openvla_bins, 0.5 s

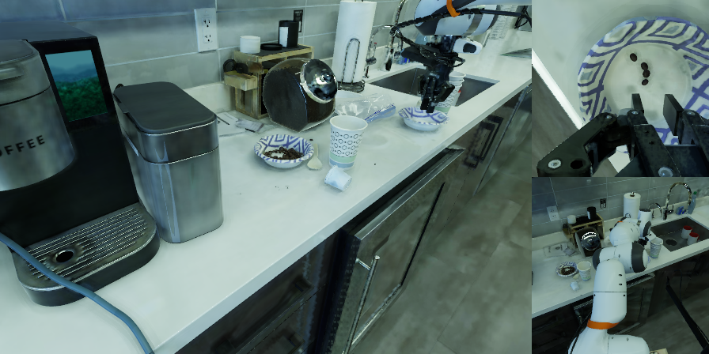R 511 -220 981, -2 85 53, -24 -52 82, 27. Camera 404, 2 -84 -55

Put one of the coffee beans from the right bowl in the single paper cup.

128 128 128 128 128 128 80
